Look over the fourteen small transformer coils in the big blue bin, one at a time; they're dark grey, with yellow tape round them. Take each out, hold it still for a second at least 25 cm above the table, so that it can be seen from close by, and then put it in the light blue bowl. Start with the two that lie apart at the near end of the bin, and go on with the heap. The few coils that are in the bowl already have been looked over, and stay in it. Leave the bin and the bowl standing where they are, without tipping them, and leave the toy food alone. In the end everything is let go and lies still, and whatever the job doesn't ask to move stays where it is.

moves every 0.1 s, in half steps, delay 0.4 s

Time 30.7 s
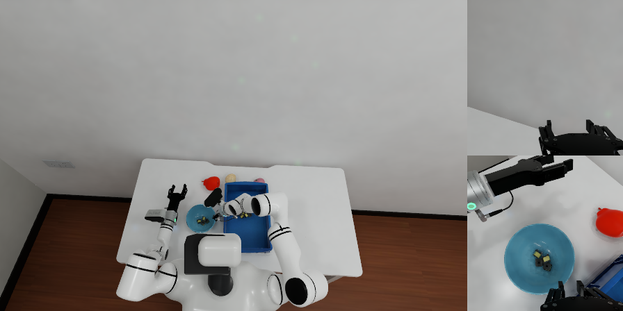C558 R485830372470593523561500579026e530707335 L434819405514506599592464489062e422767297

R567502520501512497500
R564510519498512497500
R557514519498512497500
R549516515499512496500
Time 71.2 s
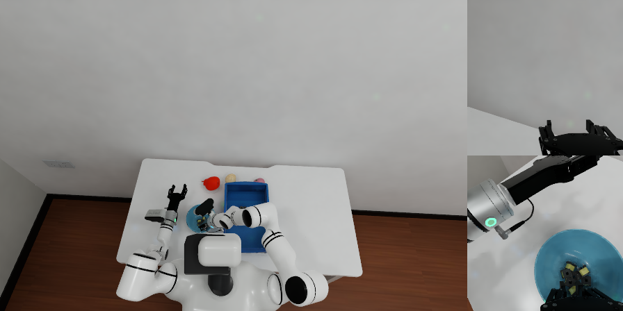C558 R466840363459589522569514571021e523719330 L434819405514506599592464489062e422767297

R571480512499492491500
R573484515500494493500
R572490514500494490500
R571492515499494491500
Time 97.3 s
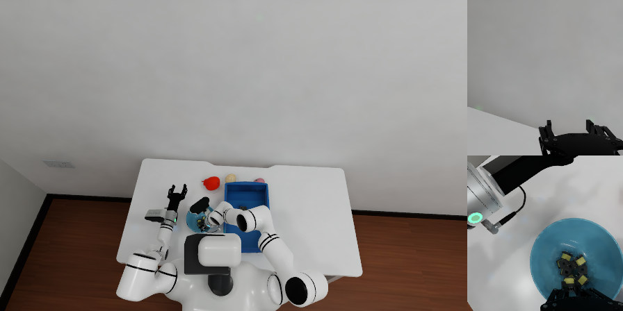C558 R467843361474595516573509568019e517723327 L434819405514506599592464489062e422767297

hold
hold
R502492499
R503482498
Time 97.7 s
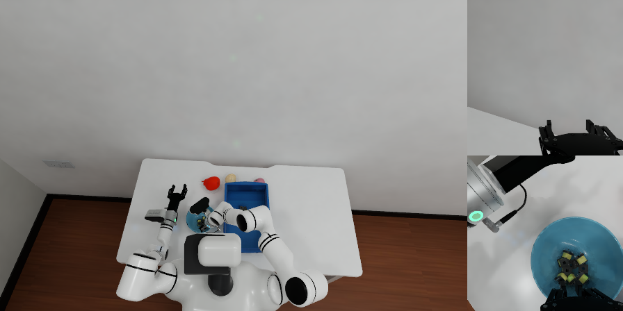C558 R468843360474595516573509568020e517722327 L434819405514506599592464489062e422767297

R509468503
R515458504
R526454509501502502507
R534454511501502502507
R543460514497518499500
R547464516494532499500
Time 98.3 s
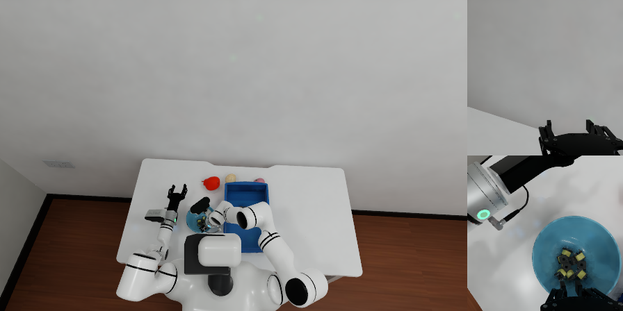C558 R469840359474595515573509568020e517717328 L434819405514506599592464489062e422767297

R549472515494536499500
R552478516496538501500
R553484514496538501500
R553488514494536499500
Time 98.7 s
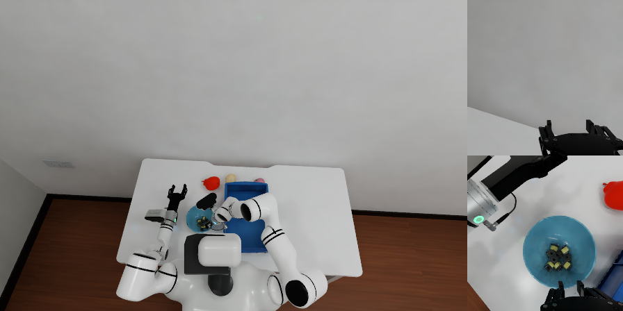C558 R477832360476596516579510561026e520706331 L434819405514506599592464489062e422767297

R553492514494536499500
R556496515494538499500
R557500512494538499500
R557504512492538498500
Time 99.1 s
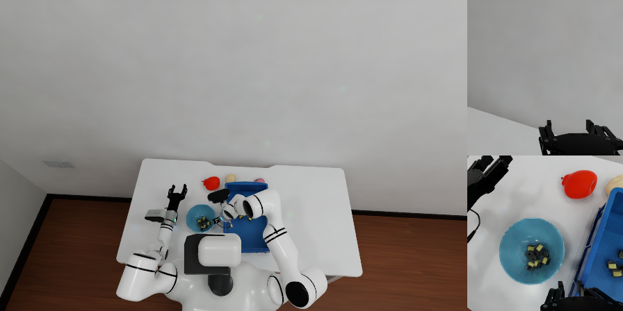C558 R488828363481597518592512537026e522700331 L434819405514506599592464489062e422767297

R558508511492538498500
R558510514493540500500
R556514511493540500500
R555516513494538499500
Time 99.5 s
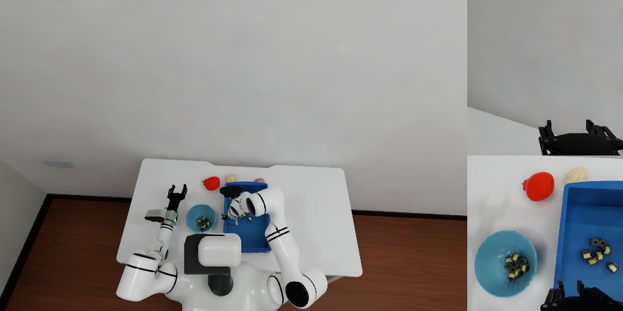C558 R500828366487597518599512510026e524698332 L434819405514506599592464489062e422767297

R554520512492538498500
R548522511493536500500
R531518503496522501500
R523518499494520499500
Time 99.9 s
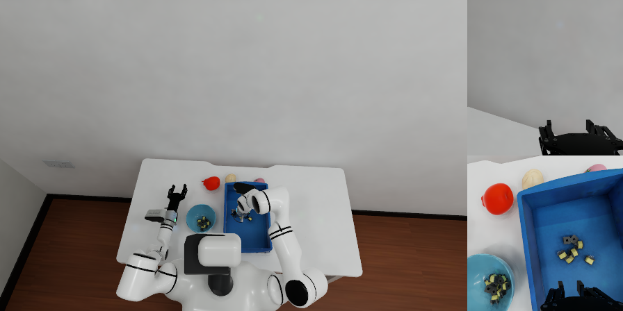C558 R512830369492598516598511482026e529700334 L434819405514506599592464489062e422767297

R523520501494526499500
R523520501494524499500
R511512498497512499500
R506512498497514499500
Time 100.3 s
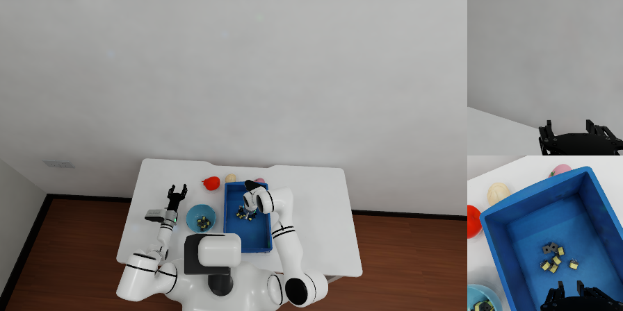C558 R520834371496599513591509459026e532704335 L434819405514506599592464489062e422767297

R506514498496520501500
R509516499496520501500
R509514496496516501500
R505514497494516499500
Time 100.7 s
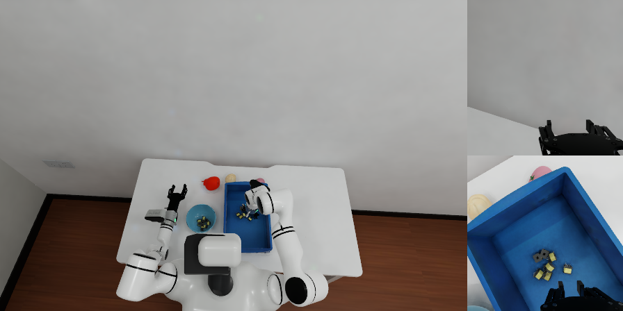C558 R523836372498599512586508449026e533707336 L434819405514506599592464489062e422767297

R503516498496518498500
R499514496497514499500
R500510493497506499500
R501504494
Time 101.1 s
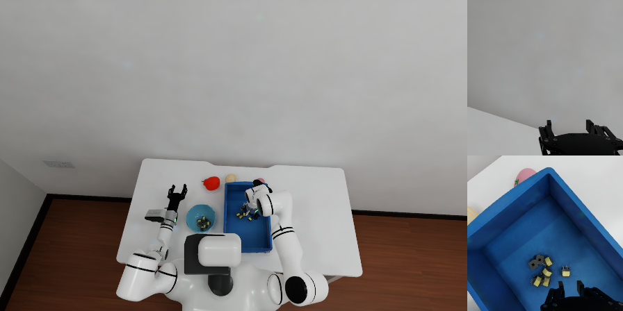C558 R525838373500600509577506436026e532711335 L434819405514506599592464489062e422767297

R499502496
hold
hold
hold
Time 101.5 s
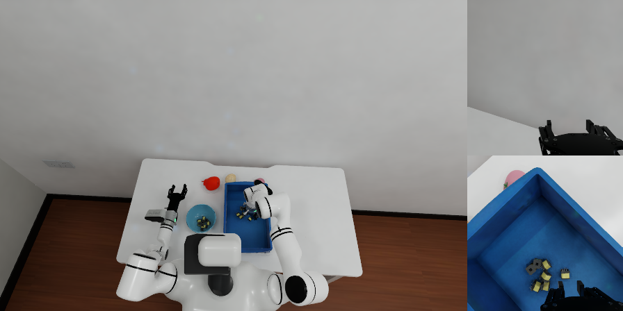C558 R525840372501600508573505432026e532714335 L434819405514506599592464489062e422767297

hold
hold
R504520502500496500500
R506536505500494500500
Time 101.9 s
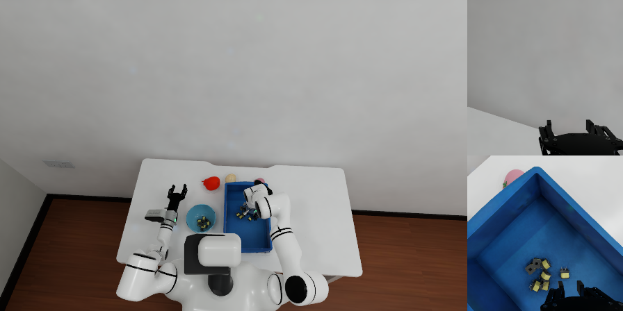C558 R525840372501600508573505432026e532715335 L434819405514506599592464489062e422767297

R504528499
R501526497
R501528502
R502528496
R502524496
R502512499
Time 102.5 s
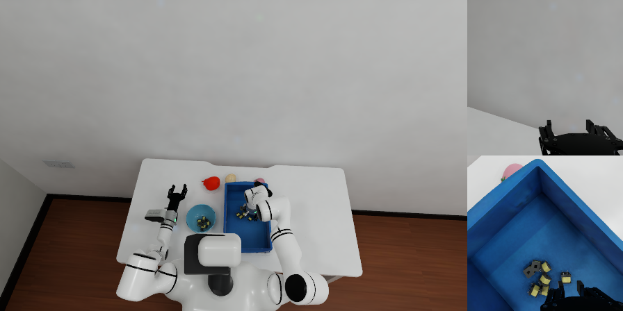C558 R526845373501600508575505434026e533720334 L434819405514506599592464489062e422767297

R502512499
R501514502
R502516499
R501516497
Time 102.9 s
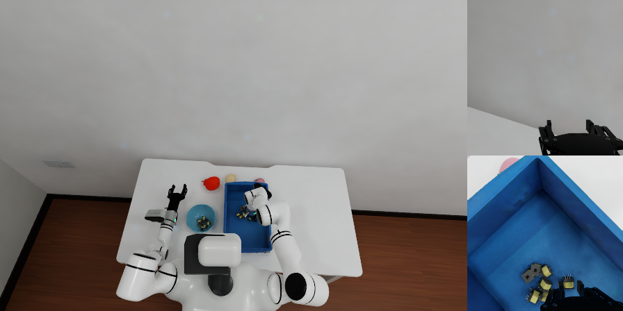C558 R526850373501600508575505434026e534726333 L434819405514506599592464489062e422767297

R502514499
R501508497500498500474
R502504499500498500474
R501500502500500500486
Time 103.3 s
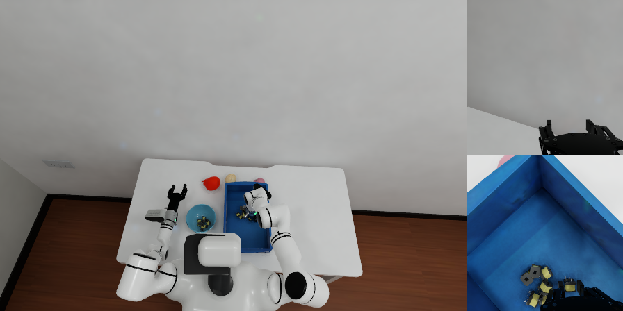C558 R526852374501600508575505434026e534730332 L434819405514506599592464489062e422767297

R501500502500500500487
R502502499500500500487
R502500499500500500487
hold
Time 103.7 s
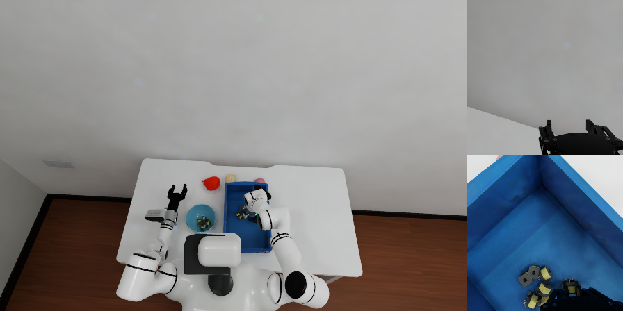C558 R526853374501600508575505434014e534732331 L434819405514506599592464489062e422767297

hold
hold
hold
hold
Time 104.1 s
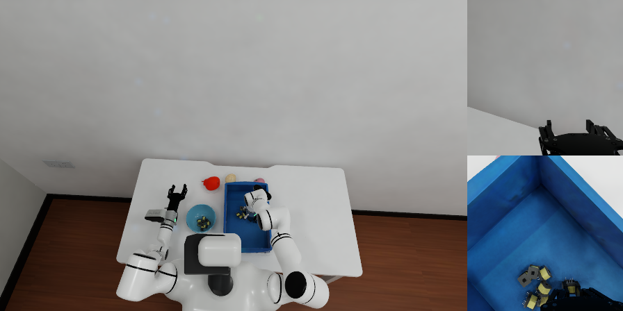C558 R526854373501600508575504434014e534732331 L434819405514506599592464489062e422767297

hold
R498488501
R498474501
R495450503501496502490
R493434505501492502490
R488410508503480501490
R482394510503468501490
R476386514504464499490
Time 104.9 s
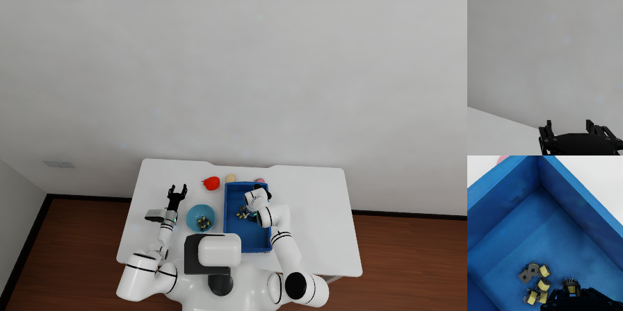C558 R526850372501600507576504435014e534726333 L434819405514506599592464489062e422767297

R471388515504464499490
R465390509503464501490
R465392509503464501490
R461394510503464501490
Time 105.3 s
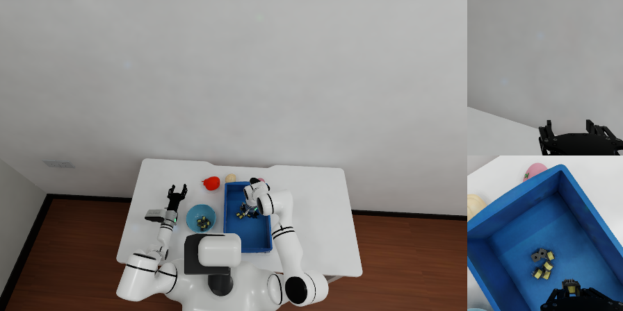C558 R523832372499600507586504449014e533707335 L434819405514506599592464489062e422767297

R458394509503464501490
R461410507501464502490
R467426508501466502490
R476444507502468499490
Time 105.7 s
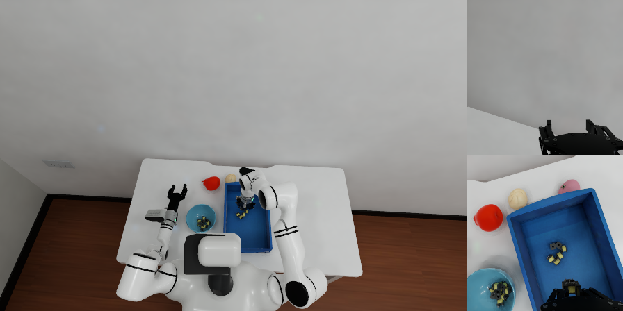C558 R515810373497600508597505475014e533689333 L434819405514506599592464489062e422767297

R477456506502468499490
R488476503500484500490
R498492501
hold
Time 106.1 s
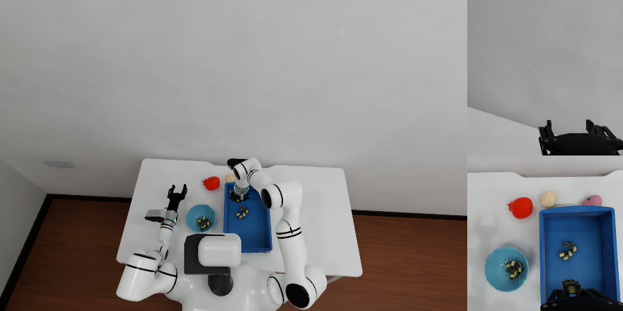C558 R508793374494600507600506502014e533680330 L434819405514506599592464489062e422767297

hold
hold
hold
hold
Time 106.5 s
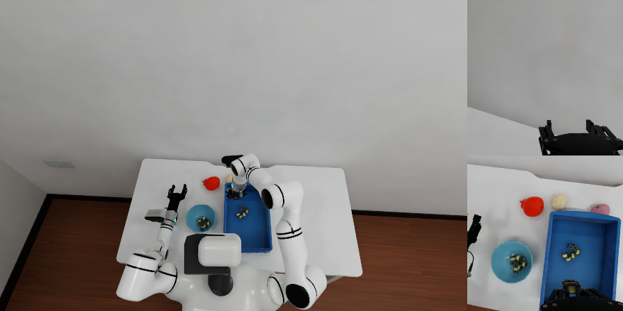C558 R505789375493600507599506513014e533679329 L434819405514506599592464489062e422767297

hold
hold
hold
hold
hold
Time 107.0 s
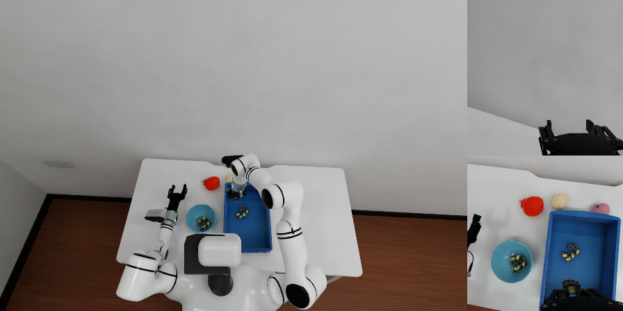C558 R505789375494600507599506513014e533679329 L434819405514506599592464489062e422767297

hold
hold
hold
hold
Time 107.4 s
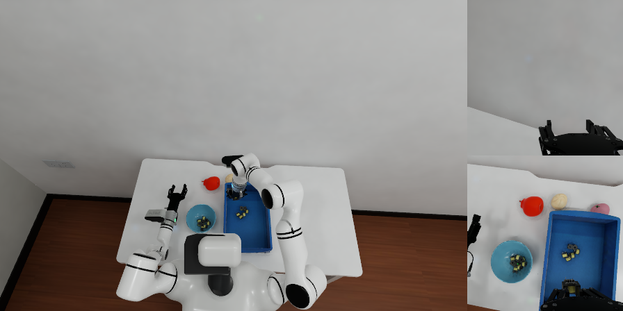C558 R505789375494600507599506513014e534679329 L434819405514506599592464489062e422767297

hold
R488512496504486502490
R477524491507474503490
R463538482507468503490
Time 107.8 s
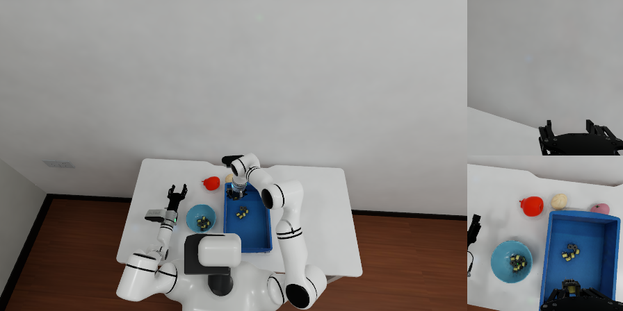C558 R505789375494600507599506513014e534679329 L434819405514506599592464489062e422767297

R455550480507464503490
R468538481503476501490
R472540483503482501490
R462548483506476501490
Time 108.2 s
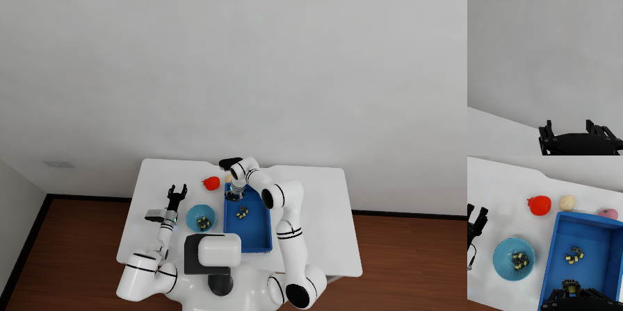C558 R502792374491599510597506525014e533679329 L434819405514506599592464489062e422767297

R458556473503476501490
R459558475503476501490
R458560478504474502490
R461558478504474502490
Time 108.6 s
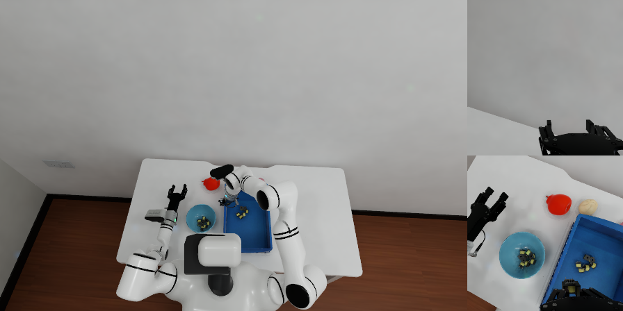C558 R495800372488599512590506542014e530683330 L434819405514506599592464489062e422767297

R463560477504474502490
R461562478504474502490
R464560479503476501490
R465562480503476501490
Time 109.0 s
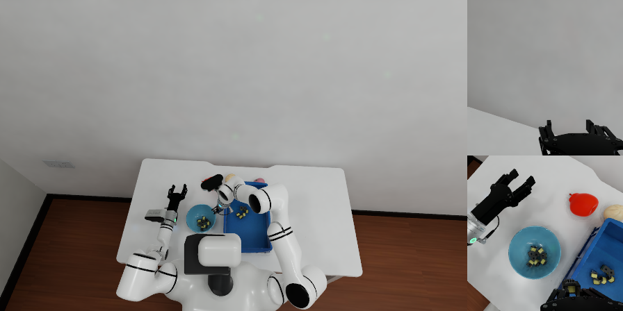C558 R486811368485598513581505558014e525690330 L434819405514506599592464489062e422767297

R465566480504474502490
R468566478504476502490
R473560482504476502490
R478552486504476502490
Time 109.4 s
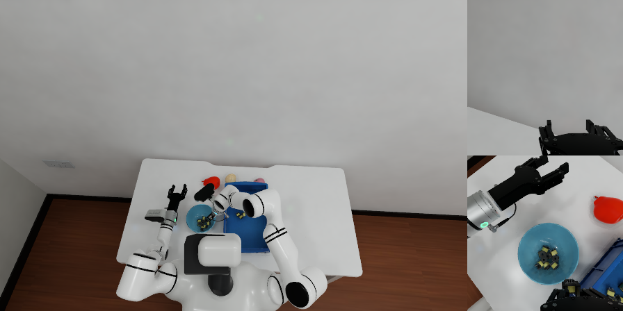C558 R477823365481597514567503574014e521702331 L434819405514506599592464489062e422767297

R485544489501480502490
R493526490500490500490
R497522492
R495524493
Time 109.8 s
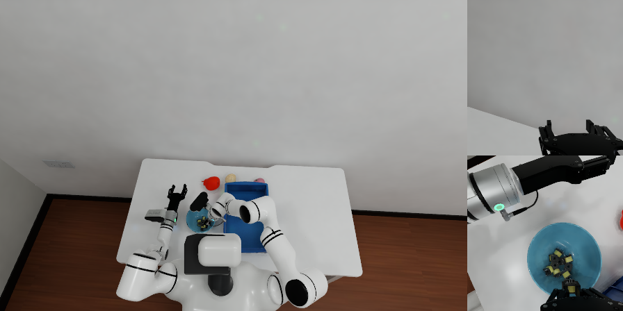C558 R472833364477596515554500584014e519712330 L434819405514506599592464489062e422767297

R496524491
R498522489
R498514494
R498514494
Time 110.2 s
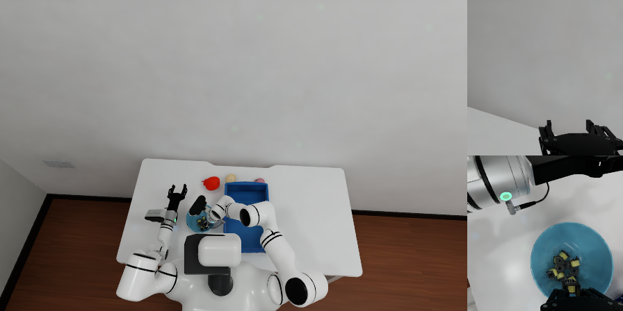C558 R470838363475596515549499587014e519718329 L434819405514506599592464489062e422767297

R498516494
R499518491
R500516493
R498510494498500501514
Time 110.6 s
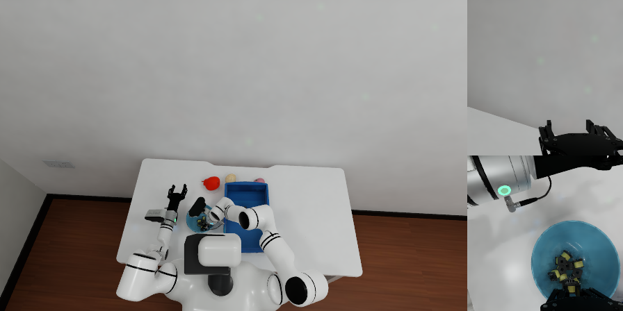C558 R470841363476596514549499587014e519722328 L434819405514506599592464489062e422767297

R500504493498500501506
R498502494
R499502498
hold
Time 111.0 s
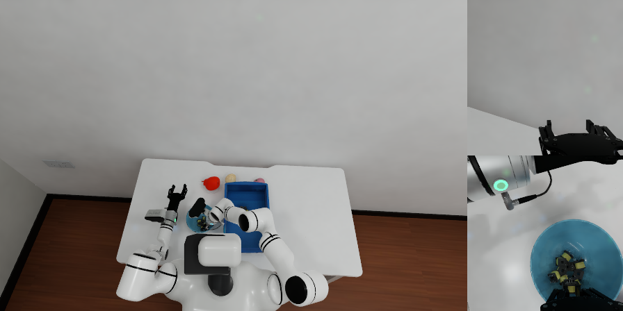C558 R469844363476596514549499587015e519725327 L434819405514506599592464489062e422767297

R501504494
R502502496
hold
hold
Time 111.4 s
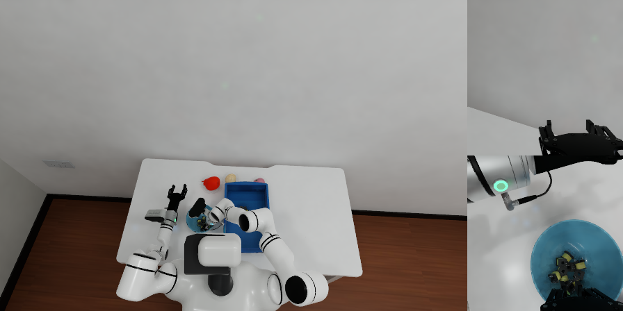C558 R469844363475596514549500587020e519726327 L434819405514506599592464489062e422767297

R499498503
hold
hold
hold
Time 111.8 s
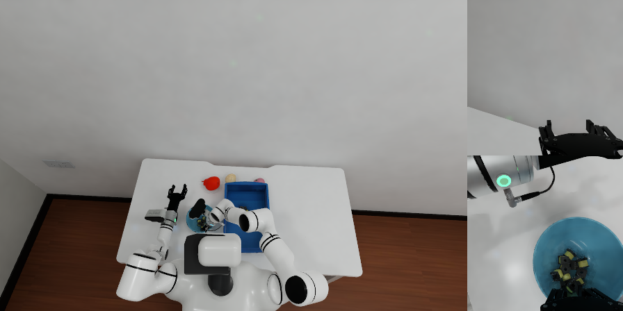C558 R469844362475596513548500587020e519726327 L434819405514506599592464489062e422767297

R506482501
R510464500
R531446513
R548436521
R559446530503496498507
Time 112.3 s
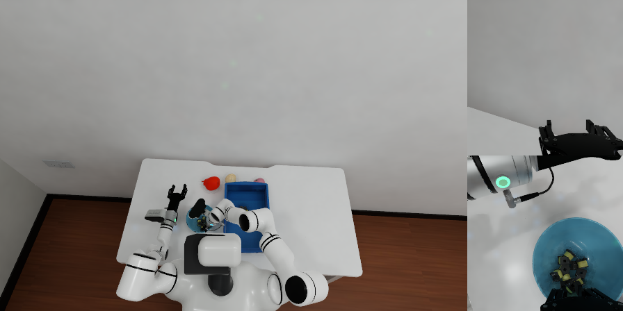C558 R470844361475596513549501587020e520724328 L434819405514506599592464489062e422767297

R560460532508492497507
R564470527508490497500
R542482515503494498500
R543490521503496498500
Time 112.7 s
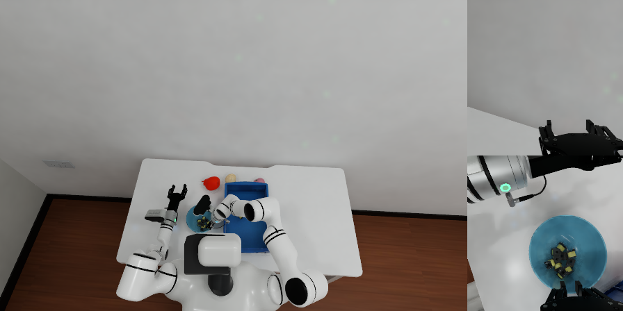C558 R477834363476596513548500588021e524712332 L434819405514506599592464489062e422767297

R556496522505490497500
R570494528507492495500
R545496520505496497500
R542502520504494499500
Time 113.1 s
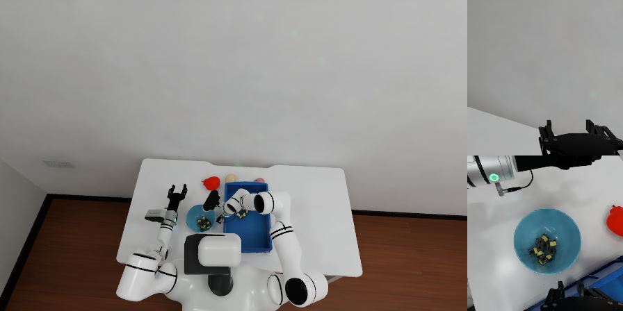C558 R488829368477596516541495591026e532705335 L434819405514506599592464489062e422767297

R553508524506490498500
R571510529507494495500
R542506520
R541512521503494498500
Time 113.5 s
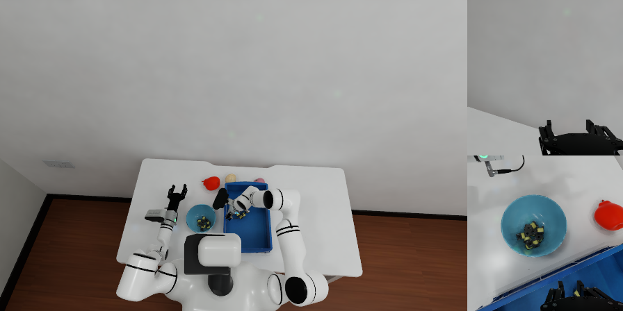C558 R498828372478596518536490593026e539704337 L434819405514506599592464489062e422767297

R543520524505490497500
R552524523505494497500
R526514509
R518516509503496498500
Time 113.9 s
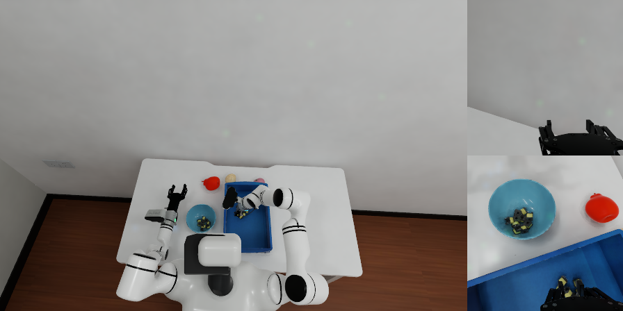C558 R508830377479595521529486595026e547706338 L434819405514506599592464489062e422767297

R513518513505492497500
R513522508503492498500
R508520504502494499500
R506514498
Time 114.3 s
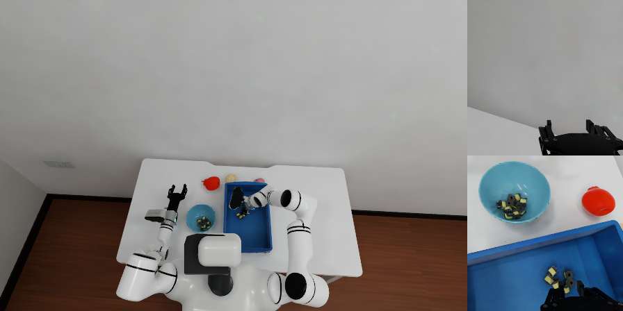C558 R515833381479595523524482595026e553710338 L434819405514506599592464489062e422767297

R501512497502496499500
R498514501503494498500
R500518500503494498500
R498518501502494499500
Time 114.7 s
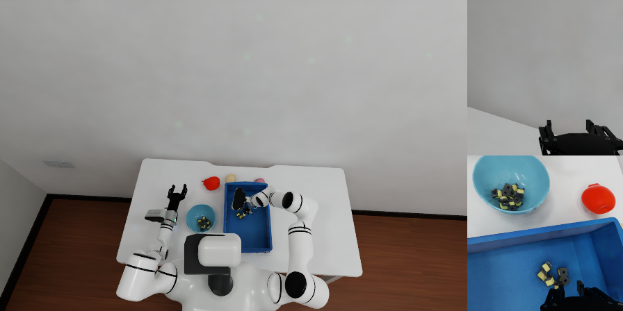C558 R518836384480595525519478596026e554714337 L434819405514506599592464489062e422767297

R500516500501494497500
R501510497
R498504494
R499504496
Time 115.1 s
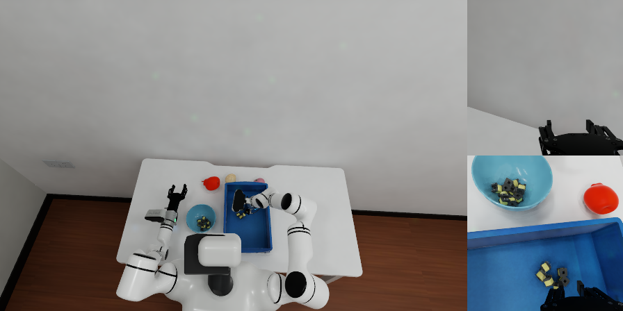C558 R518839385480594527515476596026e554716337 L434819405514506599592464489062e422767297

R499502496
hold
hold
hold
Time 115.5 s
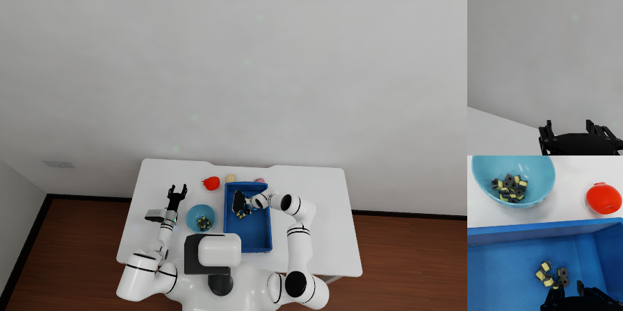C558 R518840385481594527513475596026e554718337 L434819405514506599592464489062e422767297

hold
R491514504502502499500
R482528510501502497500
R478536507
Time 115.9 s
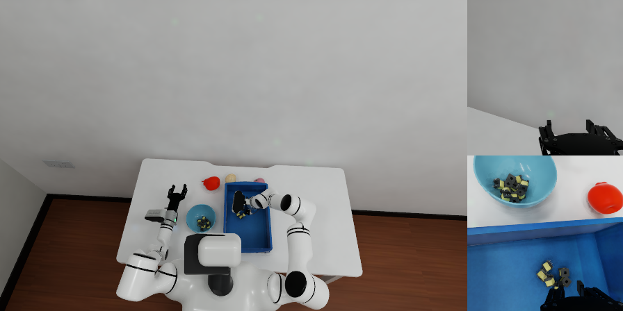C558 R518840385481594527513476596026e553719337 L434819405514506599592464489062e422767297

R488536501
R493532497
R493524500
R496516498
R498514497
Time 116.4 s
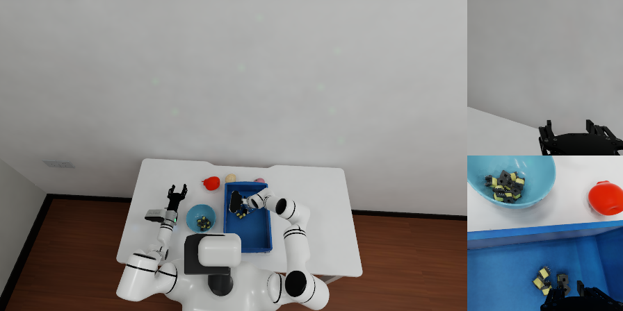C558 R516845387482594528513474596026e550725335 L434819405514506599592464489062e422767297

R497514499
R496516501
R494518499
R496516498
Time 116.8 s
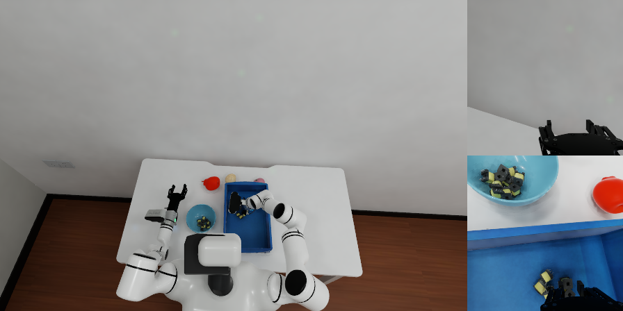C558 R515849388482595527513475596026e549731333 L434819405514506599592464489062e422767297

R497510495498502501474
R498504497498502501474
R498502497500500500486
R499502496500500500485
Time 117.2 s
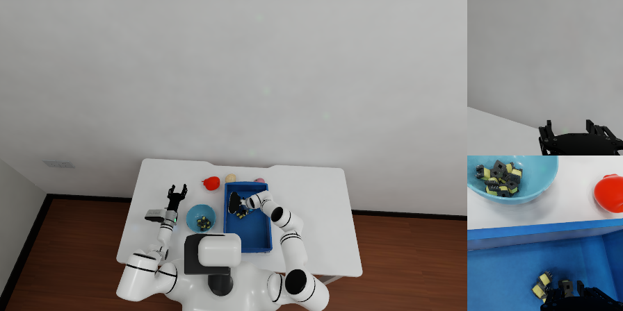C558 R514851389482595527513475596026e547735331 L434819405514506599592464489062e422767297

R501502497500500500485
hold
hold
hold
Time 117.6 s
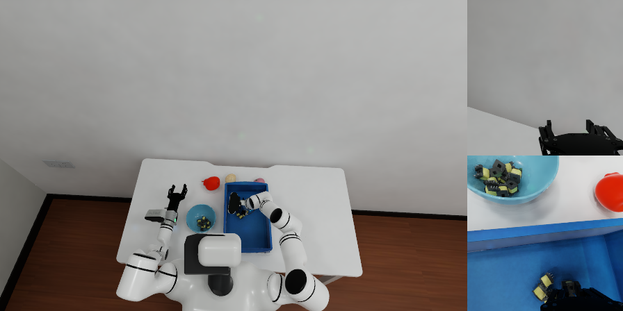C558 R514852389482595527514475596015e547736331 L434819405514506599592464489062e422767297

R499488496
R501476494
R503450501500500500490
R507430507500506500490
R502408503497518499490
R497392499493528500490
